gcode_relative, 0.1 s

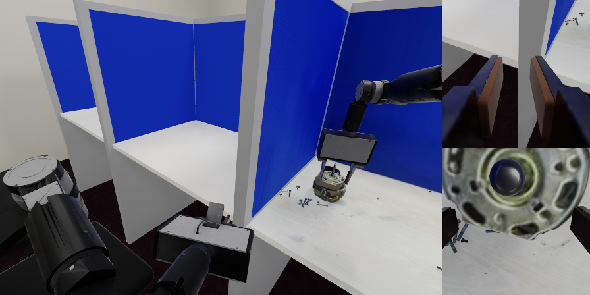R 715 -408 93, 9 -2 -100, -33 -94 -1, 73. L 476 -22 139, 88 -24 -41, -27 -96 -1, 17. Base. Camera 123 -2 472, 91 -4 -42, -3 -100 3

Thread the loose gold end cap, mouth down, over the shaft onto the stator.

T1 G91 G1 X-0.2 Y0.5 Z-2.2 A0.0 B0.0 C0.0 S32.8
T2 G91 G1 X0.0 Y0.0 Z0.0 A0.0 B0.0 C0.0 S17.2
